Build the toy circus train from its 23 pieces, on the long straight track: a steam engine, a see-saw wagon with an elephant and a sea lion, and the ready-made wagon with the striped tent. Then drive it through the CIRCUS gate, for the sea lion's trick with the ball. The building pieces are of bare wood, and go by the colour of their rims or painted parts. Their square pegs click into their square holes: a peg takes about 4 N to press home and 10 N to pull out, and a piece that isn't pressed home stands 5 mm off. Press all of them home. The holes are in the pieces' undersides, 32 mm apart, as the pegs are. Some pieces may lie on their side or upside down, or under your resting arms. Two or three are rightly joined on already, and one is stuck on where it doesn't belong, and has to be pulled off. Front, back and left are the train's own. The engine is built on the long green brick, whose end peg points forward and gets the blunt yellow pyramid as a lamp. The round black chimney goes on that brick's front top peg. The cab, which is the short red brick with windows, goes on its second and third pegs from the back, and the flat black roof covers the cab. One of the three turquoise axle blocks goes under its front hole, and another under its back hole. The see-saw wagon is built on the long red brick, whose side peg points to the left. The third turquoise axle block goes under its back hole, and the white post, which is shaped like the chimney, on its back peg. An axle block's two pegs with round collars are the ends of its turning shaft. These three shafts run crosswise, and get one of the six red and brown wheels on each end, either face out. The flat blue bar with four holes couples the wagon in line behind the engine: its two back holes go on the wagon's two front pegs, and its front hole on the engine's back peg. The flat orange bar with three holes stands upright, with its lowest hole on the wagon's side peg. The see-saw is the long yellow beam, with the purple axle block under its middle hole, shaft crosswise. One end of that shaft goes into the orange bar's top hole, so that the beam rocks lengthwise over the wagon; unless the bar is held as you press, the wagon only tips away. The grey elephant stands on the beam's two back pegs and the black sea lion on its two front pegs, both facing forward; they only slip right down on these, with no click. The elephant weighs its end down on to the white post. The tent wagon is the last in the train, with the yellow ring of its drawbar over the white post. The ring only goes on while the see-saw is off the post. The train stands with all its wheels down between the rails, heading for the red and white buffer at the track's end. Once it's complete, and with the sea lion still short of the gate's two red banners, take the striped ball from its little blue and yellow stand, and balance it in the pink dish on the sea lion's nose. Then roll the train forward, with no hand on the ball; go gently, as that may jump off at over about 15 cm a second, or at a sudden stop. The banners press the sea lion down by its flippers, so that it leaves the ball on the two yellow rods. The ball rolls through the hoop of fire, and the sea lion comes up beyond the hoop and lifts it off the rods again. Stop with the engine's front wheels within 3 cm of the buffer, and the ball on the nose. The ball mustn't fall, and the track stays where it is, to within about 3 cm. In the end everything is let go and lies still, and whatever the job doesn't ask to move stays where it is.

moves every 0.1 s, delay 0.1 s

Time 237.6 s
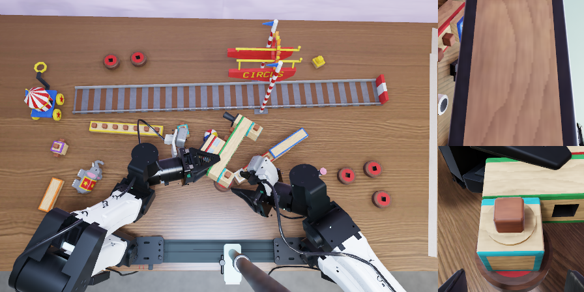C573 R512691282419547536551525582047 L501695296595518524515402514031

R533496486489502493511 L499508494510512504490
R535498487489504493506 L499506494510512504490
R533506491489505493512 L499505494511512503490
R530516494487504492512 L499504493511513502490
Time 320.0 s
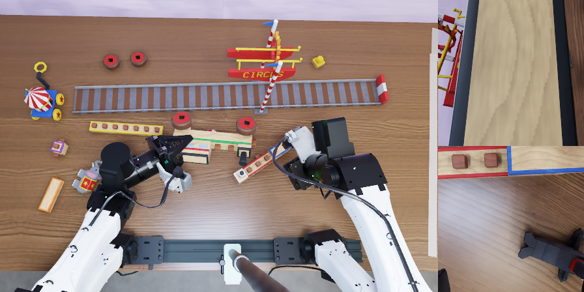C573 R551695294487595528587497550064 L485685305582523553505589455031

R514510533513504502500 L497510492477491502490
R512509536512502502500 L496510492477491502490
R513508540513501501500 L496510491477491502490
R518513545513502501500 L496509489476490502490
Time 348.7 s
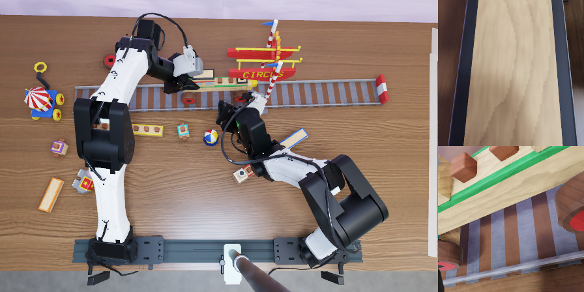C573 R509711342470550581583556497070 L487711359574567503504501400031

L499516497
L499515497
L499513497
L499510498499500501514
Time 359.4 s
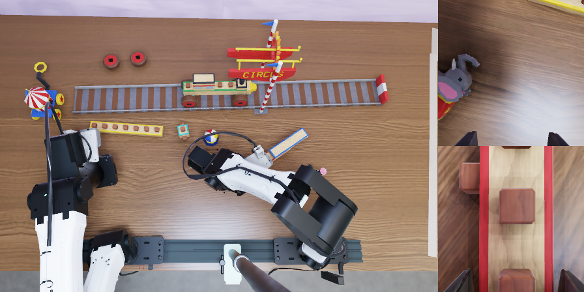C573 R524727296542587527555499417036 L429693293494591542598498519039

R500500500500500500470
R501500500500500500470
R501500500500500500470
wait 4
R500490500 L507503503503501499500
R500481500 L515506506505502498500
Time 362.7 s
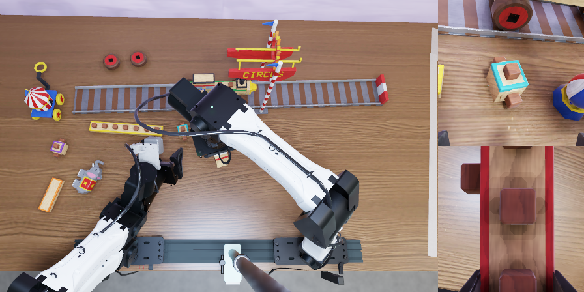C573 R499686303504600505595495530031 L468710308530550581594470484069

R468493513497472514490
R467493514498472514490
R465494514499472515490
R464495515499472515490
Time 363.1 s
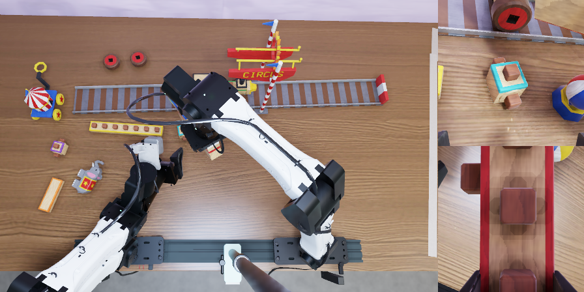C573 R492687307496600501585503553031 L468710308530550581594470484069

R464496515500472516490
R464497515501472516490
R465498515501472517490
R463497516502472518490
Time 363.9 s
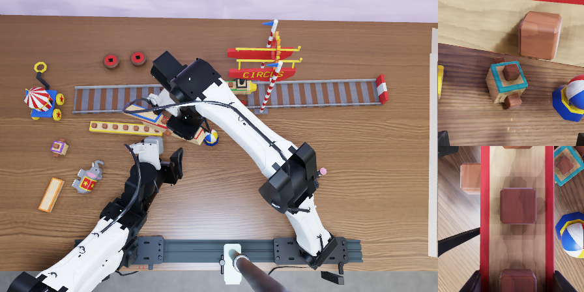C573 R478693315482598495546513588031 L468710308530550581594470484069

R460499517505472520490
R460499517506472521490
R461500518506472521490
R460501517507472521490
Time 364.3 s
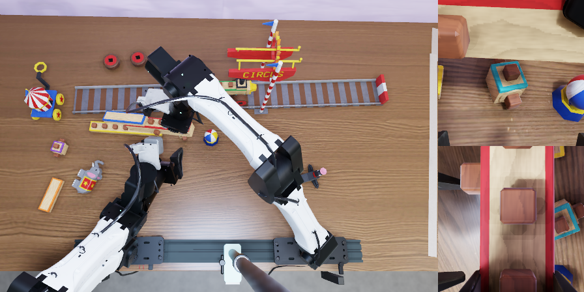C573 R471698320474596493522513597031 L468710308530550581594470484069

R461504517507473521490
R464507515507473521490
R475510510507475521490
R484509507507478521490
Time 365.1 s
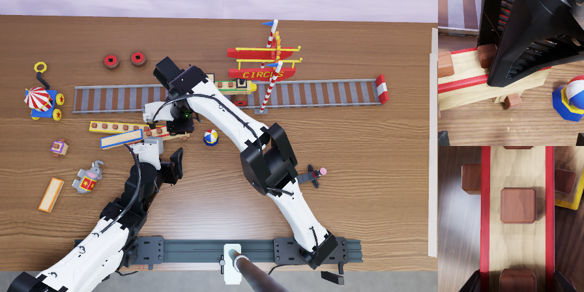C573 R467717324466593486483509598031 L468710308530550581594470484069

R485475505505496517490
R486475505504497516490
R487478505503497514490
R489481504502498513490
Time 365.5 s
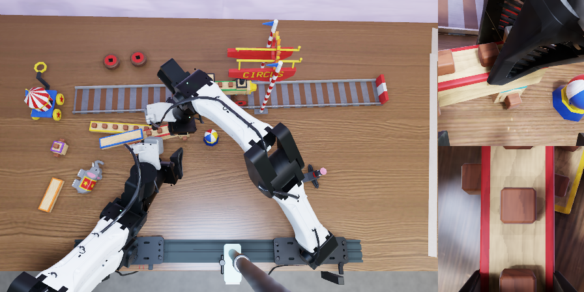C573 R467717324462592488481504598031 L468710308530550581594470484069

R490483504502498512490
R491484503501499511490
R491484503501499510490
R491484503500499509490
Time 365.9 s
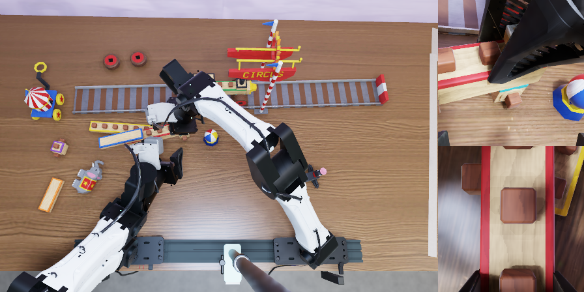C573 R467717324459591490480502598031 L468710308530550581594470484069

R491484503500499509490
R491484503500499509490
R491484503500499509490
R491485502500499508490
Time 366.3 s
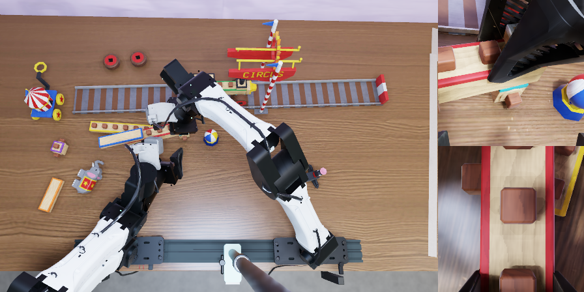C573 R467717325458590490480502598031 L468710308530550581594470484069

R491485501500499507490
R491486499500498506490
R492487499501498505490
R494489500501499504490
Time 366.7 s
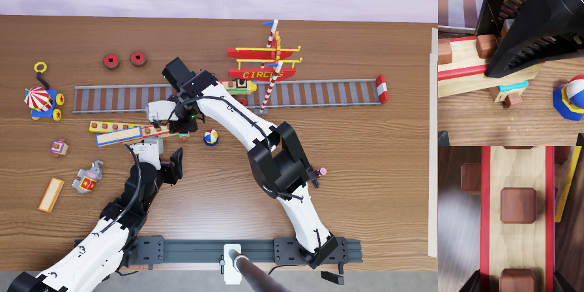C573 R466716325454588488480503598031 L468710308530550581594470484069

R496490501502499502490
R497492501
R498495501
R499498501
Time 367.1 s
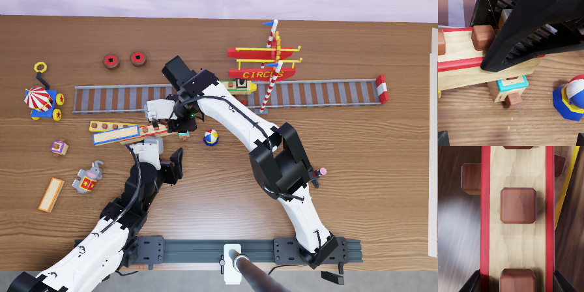C573 R465714325452587489479501598031 L468710308530550581594470484069

hold
hold
R502502499
R502503499
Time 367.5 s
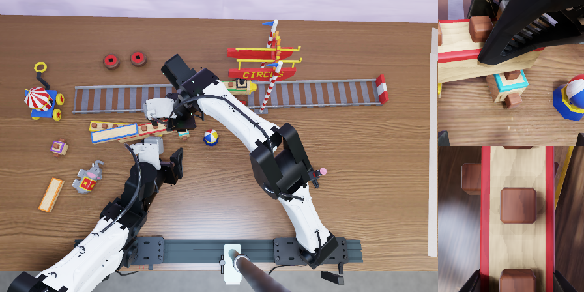C573 R464713326451587490479500598031 L468710308530550581594470484069

R502503499
R502503500
R501502500
R501502500
R501502500
R503505501
R504507500
R505510500
R504510499
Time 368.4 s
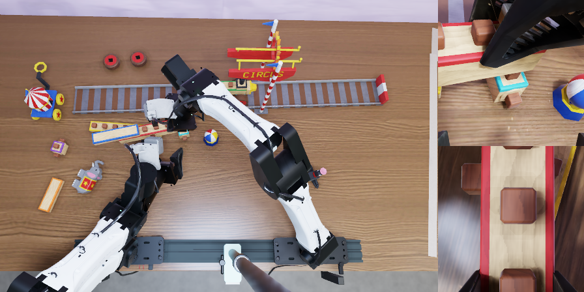C573 R465714325452587489479501598031 L468710308530550581594470484069

R504509500
R504507502
R504505502
R503503502
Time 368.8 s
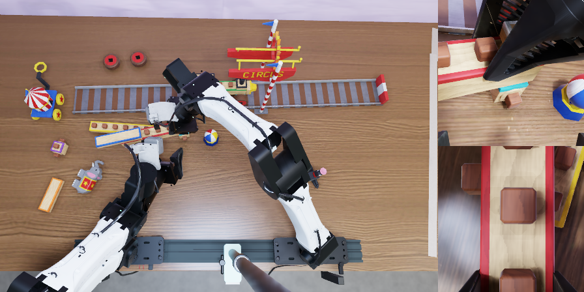C573 R466717324453587488478502598031 L468710308530550581594470484069

R502500503
R502501503
R502501503
R502501503
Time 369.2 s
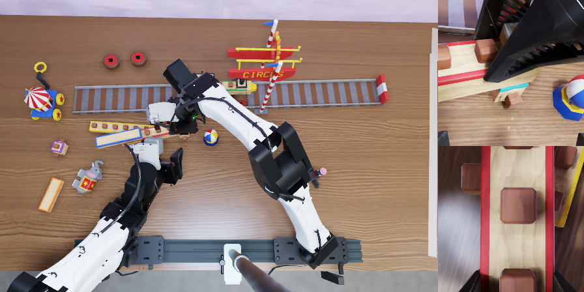C573 R466717324453587488478501598031 L468710308530550581594470484069

R502501502
R502500501
hold
hold
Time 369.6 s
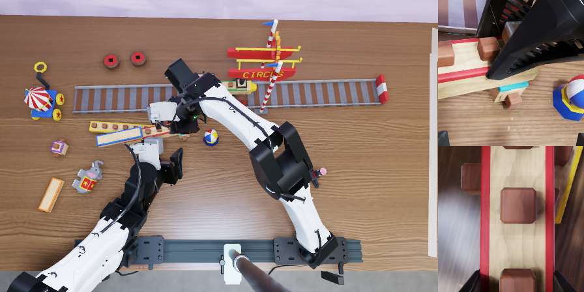C573 R466717325452587489479501598031 L468710308530550581594470484069

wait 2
R498497501
R496493502
R497495502
R498497502
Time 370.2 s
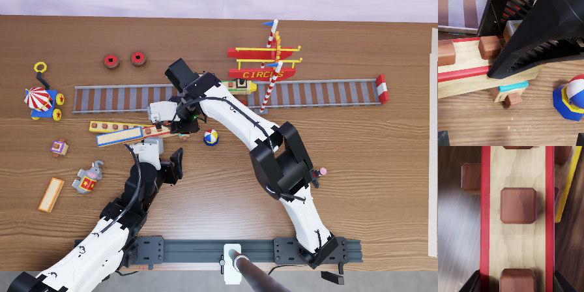C573 R466716325452587490479500598031 L468710308530550581594470484069

R501503499
R502506499
R502506499
R501505499
R500503500
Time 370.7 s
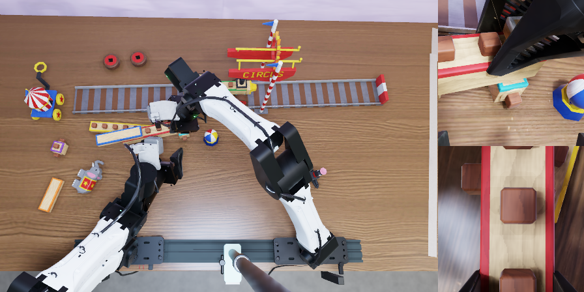C573 R466716325452587490479500598031 L468710308530550581594470484069

R500503500
R500503500
R500503500
R500503500
R500503500
R500503500
R500503500
R500502500
R500503500
R500502500
R501504499
R501505499
R502506499
R502507498
R502506499
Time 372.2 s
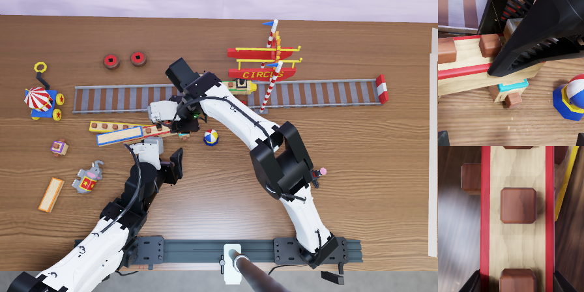C573 R467717326452587490479500598031 L468710308530550581594470484069

R502506498
R502506499
R502504499
hold
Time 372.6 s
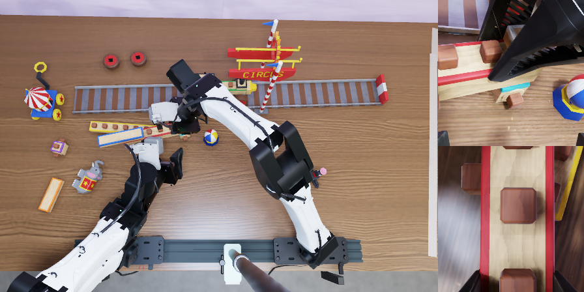C573 R467718325452587489479501598031 L468710308530550581594470484069

hold
R501502500
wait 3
R501502500499501501490
R501504500
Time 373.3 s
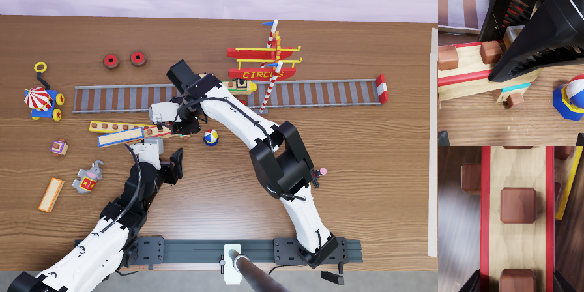C573 R467718325452587489479500598031 L468710308530550581594470484069

R502507499
R503509499498501500490
R503510498
R504510498498501498490
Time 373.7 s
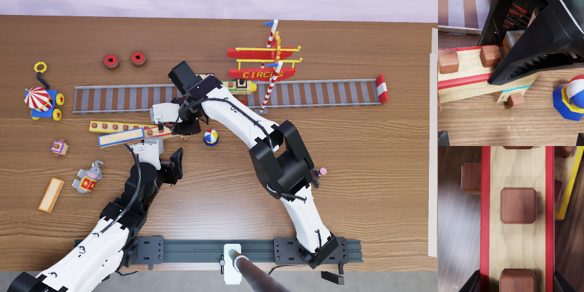C573 R467719325451586489479500598031 L468710308530550581594470484069

R505513497497501497490
R506515496497501496490
R506516496497501496490
R506516496497501496490
R506516496497501496490
R506516496497501496490
R506516496497501496490
R506515496497501496490
R506515496497501496490
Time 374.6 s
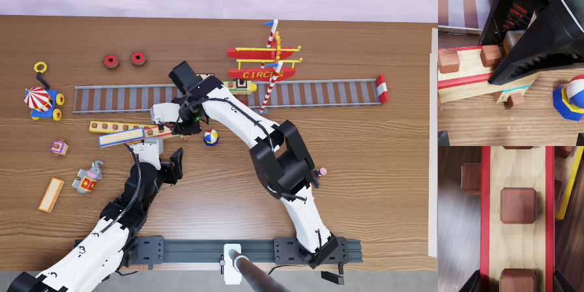C573 R467719325450586489479500598031 L468710308530550581594470484069

R506515496497500496490
R506515496497501496490
R506515496497501496490
R506515496497501496490
R506515496497501496490
R506515496497500496490
R506515496497500496490
R504511497497501497490
R502506499498500498490
R501503499499500499490
R500500500
R500499500
R500497500
R500496500
R500494500
R500494500
R499494501
R499494501
R498494501
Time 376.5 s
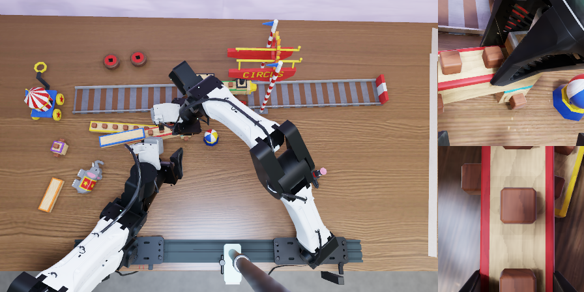C573 R468719325451587489479501598031 L468710308530550581594470484069

R497494501
R497494501
R497494502
R497496502
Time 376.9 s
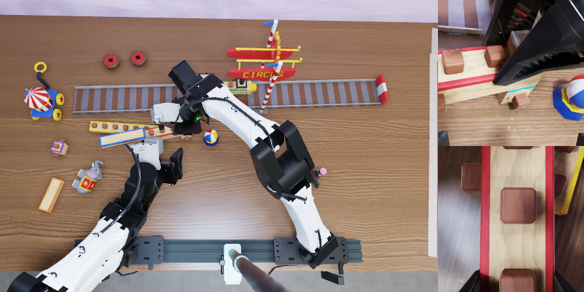C573 R468719325452587488479502598031 L468710308530550581594470484069

R497498501
hold
hold
hold
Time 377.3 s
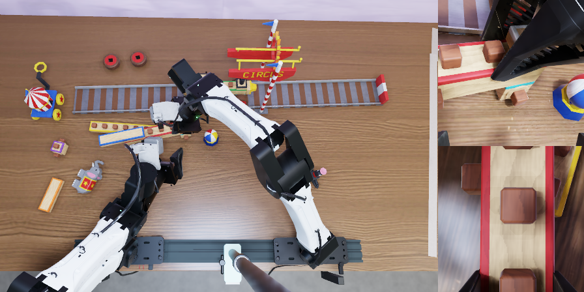C573 R468718325452587489479501598031 L468710308530550581594470484069

R499498500
R499498500
R499498500 L490501497498500501500
R499498500 L480502494496501502500
R499498500 L468503490493502504500
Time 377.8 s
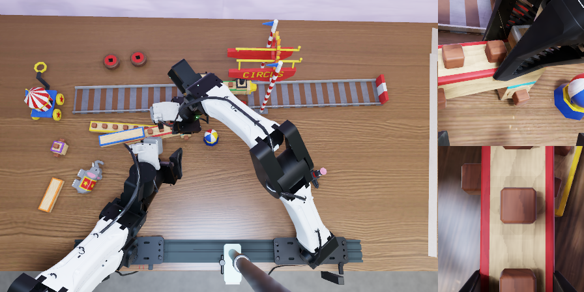C573 R468718325452587488479501598031 L466710308529551581594470485069

R499498500 L464507485490505507500
R499498500 L472511483488508507500
R499498500 L476509481486511507493
R499498500 L475502482486513507493
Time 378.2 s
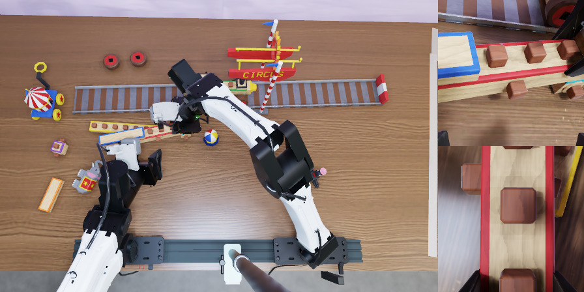C573 R468718325452587488479502598031 L452711306523557579596473492068

L470497482487513507500
L482497484490513506500
R500493500 L485498482489514505500
R500487500 L483498480487515505500
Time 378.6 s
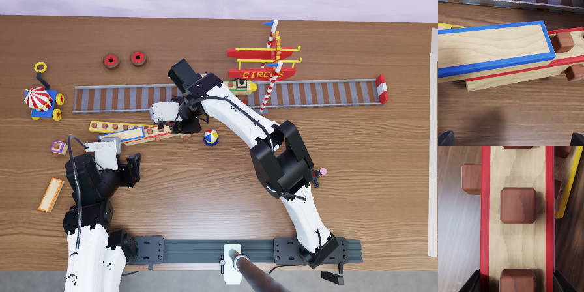C573 R467718325451587488479502598031 L440710303521567571597478492063

R500482500 L470492481486512506500
R501484499 L480491485490512505500
R502478497499500501490 L483492483489513505500
R503472496498501502490 L481492481487513505500
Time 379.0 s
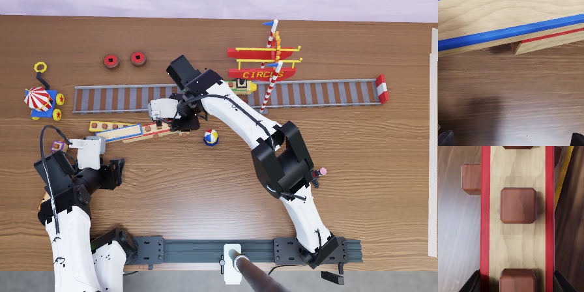C573 R467715326451586489479501598031 L429709299520578560598482491063

R503464496497501503490 L470488481485511506500
R503467497498501503490 L479490485489510504500
R509463491496501504490 L480493482489510505500
R516460483494502505490 L477495479486509505500
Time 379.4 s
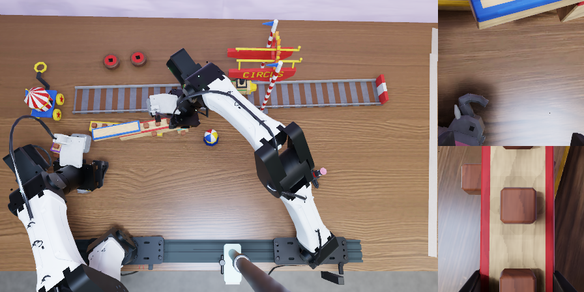C573 R467709326449585487479503598031 L419706296519585550598487486063

R521453477493503506490 L467493479484508506500
R517458480495502506490 L476493484487507505500
R518461477494502506490 L476497482487508505500
R520468473491503506490 L474500479485508505500
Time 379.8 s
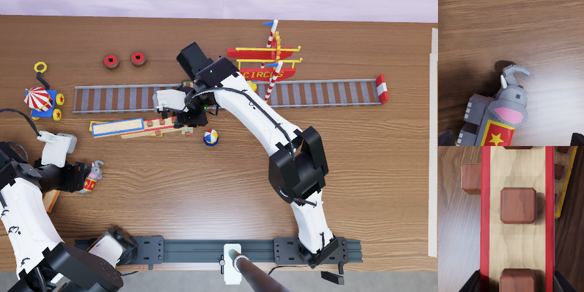C573 R471698323444581484481506598031 L409704293515591539598491483063

R526471467488503505490 L465500477483507505500
R521475474491503505490 L473499482487506504500
R520471475490503506490 L474503482487507504500
R521471472488504506490 L474509480486507504500
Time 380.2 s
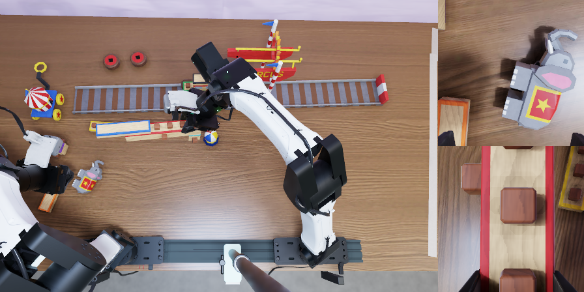C573 R477692317440577480484514598031 L398704289510596528598495480063

R526471466485504505490 L466513480484507505500
R521476471488503504490 L475510483487505504500
R521475469485504504490 L476513485488505504500
R523476466482505504490 L475518486488505505500
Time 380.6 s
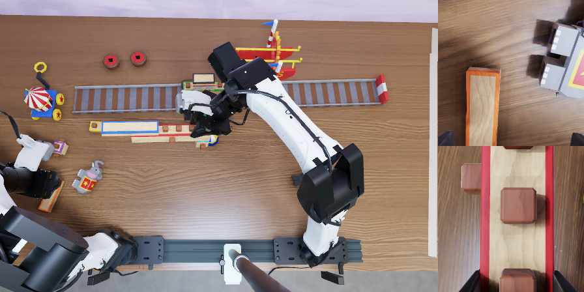C573 R484685312435572475488523597031 L388708285507599515597497476063

R523480467482505503490 L476519488490505504500
R526479465479506503490 L483524491490505504500
R527477462477507504490 L490526494491504504500
R529479458474508503490 L496525496493503503500
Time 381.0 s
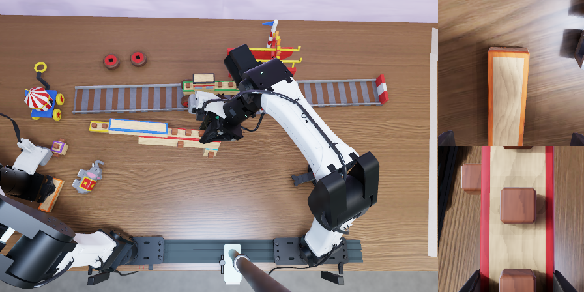C573 R490680306432566469493537593031 L381715283502600506596500473063

R529480457473509503490 L501524495494503501500
R527483458472510503490 L504515496495502500500
R526486459472511503490 L504508498497502499500
R524493461471511503490 L505505497497502498500
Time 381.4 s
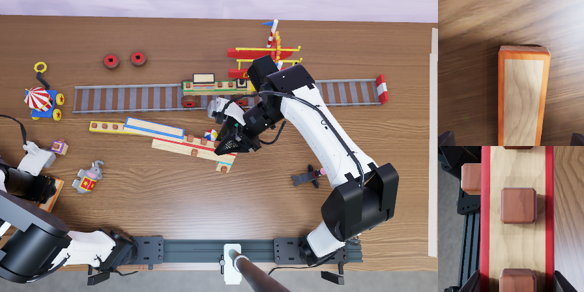C573 R499677297427556462501556583031 L380721282498600503596503472063

R522499463472511503490 L507504496497502497500
R515509469471510503490 L508504495496502496500
R510517474471510502490 L509504495496502496500
R503523482471509502490 L509504495497501496500
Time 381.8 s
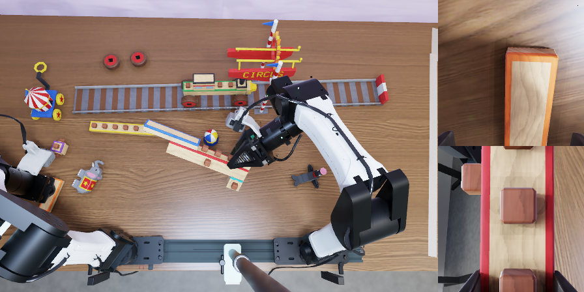C573 R506679289421545458509575565031 L379721282497600503596503472063

R499527489472508502490 L507502496498501497500
R497520494478505502490 L505501497
R497519496481505502490 L504500498
R497515495483504502490 L502500499
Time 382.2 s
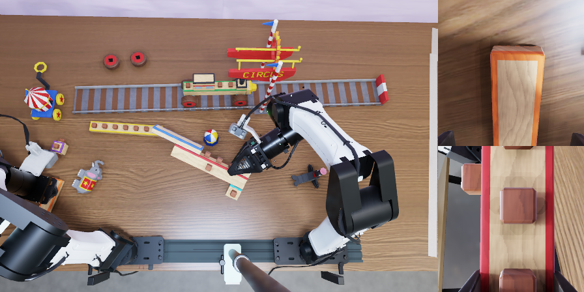C573 R506688287418535455512588546031 L381722282500600501596500471063

R498516494483504502490
R498516493484504501490
R499513493486503500490
R500509493488503500490
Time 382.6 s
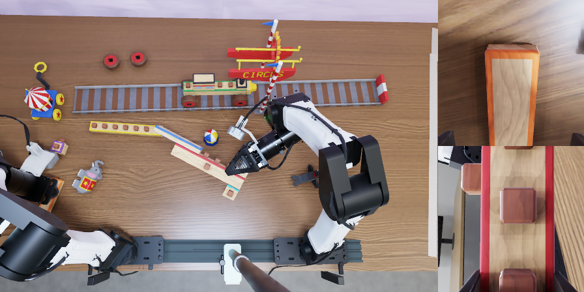C573 R505693288416529454512593536031 L381722281501600500596499471063

R500508493488502500490
R500507492489502500490
R501507492489502499490
R501507492489502499490
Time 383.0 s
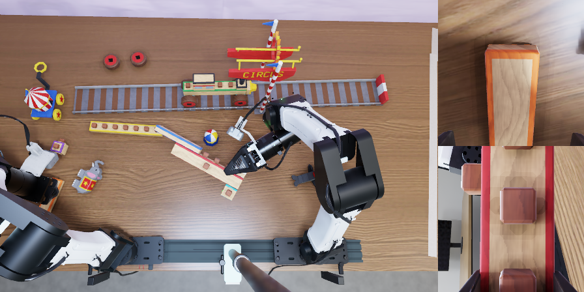C573 R505696288415526454512594531031 L381722281501600500596499471063

R501507492489502499490
R501506491489501499490
R502504490491501499490
R502501490492500499490
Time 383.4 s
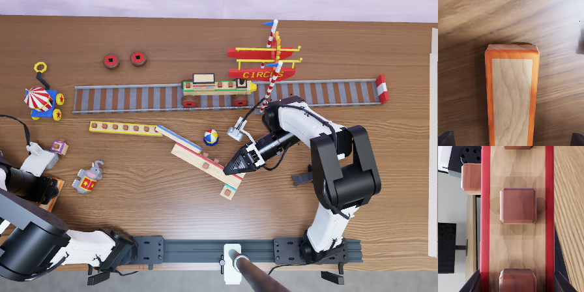C573 R504697289415525454512595528031 L381722281501600500596499471063

R502500490492500499490
R502500491492500499490
R502500490492500499490
R502500491493500499490
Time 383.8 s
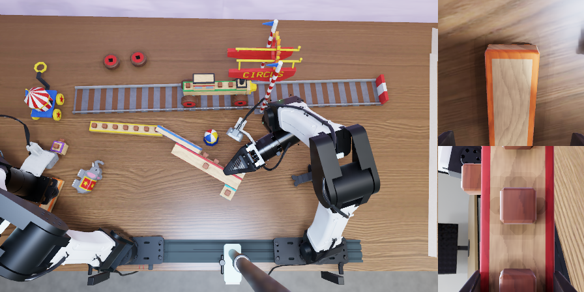C573 R504698288415524454512596526031 L381722281501600500596499471063

R502499493495500499490
R501498496
R500499498
hold
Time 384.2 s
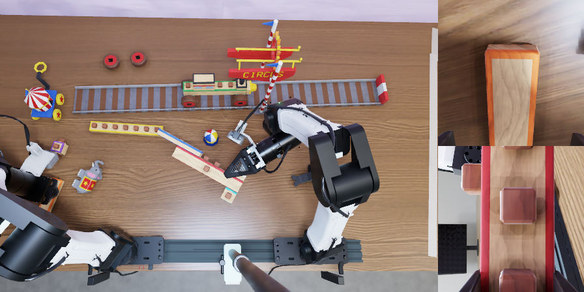C573 R505698286415522453513597521031 L381722281501600500596499471063

hold
hold
L500505501
L500510503
L500516503
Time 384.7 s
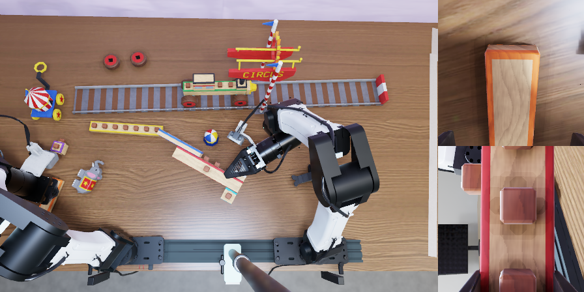C573 R505698286415522453513597521031 L381722281501600500596500471063

L499517504
L499515504
L498512504
L497510504
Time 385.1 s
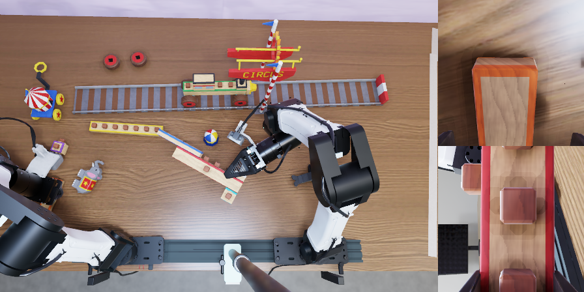C573 R505698286415522453513597521031 L382727282501600500595499470063

L497510503
L498509503
L499508502
L499508502
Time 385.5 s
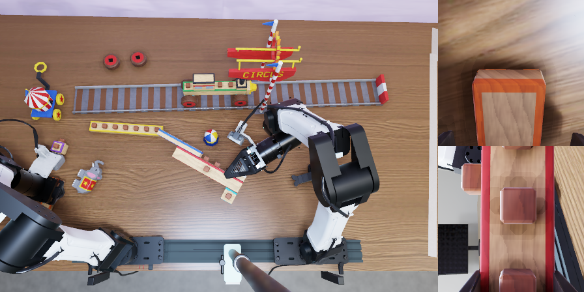C573 R505698286415522453513597521031 L381730282501600500595499470063

L499506502
L499505502
L499503502
L499502501
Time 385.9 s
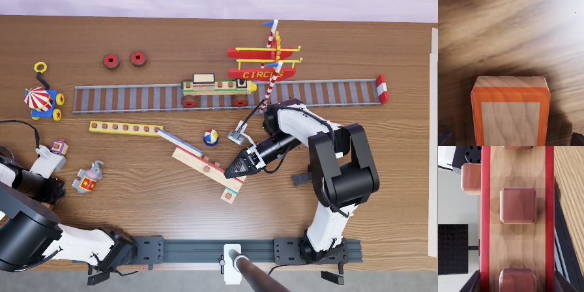C573 R505698286415522453513597521031 L381731282500600500595500470063

hold
hold
hold
L500500500500499500460
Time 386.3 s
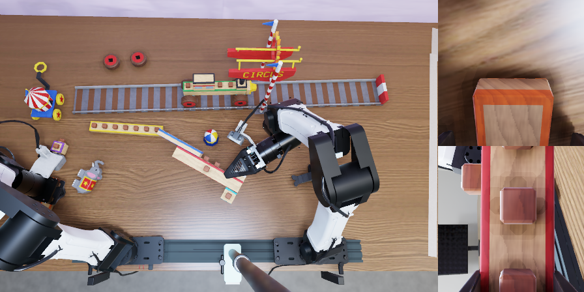C573 R505698286415522453513597521031 L381732282500600500595500470063

L500500500500499500460
L500500501500500500460
L500500500500500500470
L500500500500500500470
